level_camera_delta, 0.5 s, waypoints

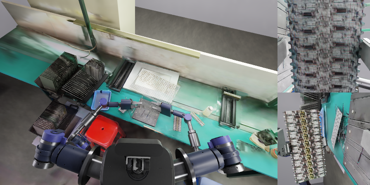R 150 1154 612, -87 21 45, 20 98 -6, 82. L 30 1141 608, 99 11 5, 12 -99 -12, 76. Camera 1272, 2 84 54, 100 -2 0

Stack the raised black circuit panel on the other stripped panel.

R446485529505491522508 L513500491488490494487
